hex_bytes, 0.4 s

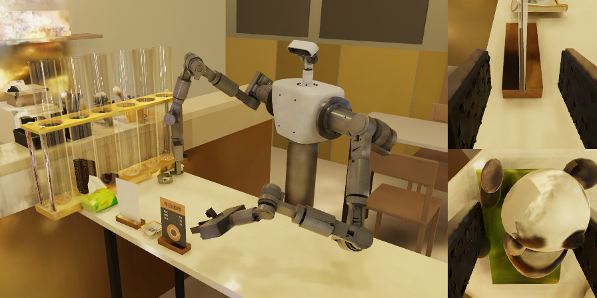R -247 869 2039, 2 100 0, 22 0 -98, 46. L -92 762 1271, -70 49 52, 59 0 80, 36. Base. Camera 889, 0 34 94, 100 0 0

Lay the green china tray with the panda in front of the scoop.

87087E64D82E856805FEC8008008008008008009F4800800800
